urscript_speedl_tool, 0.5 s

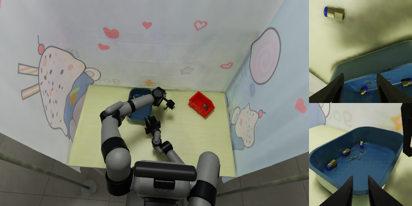R -27 1106 515, -47 18 87, 88 0 47, 20. L 31 1089 621, -16 98 10, -51 1 -86, 44. Camera 1182, 2 87 49, 100 -2 0

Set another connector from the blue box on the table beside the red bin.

speedl(in_tool([0.000, 0.000, 0.000, 0.00, 0.00, 0.00]), a=5) # right
rq_move(197) # right
speedl(in_tool([-0.217, 0.112, 0.065, -0.21, -0.28, -0.70]), a=5) # left
rq_move(129) # left
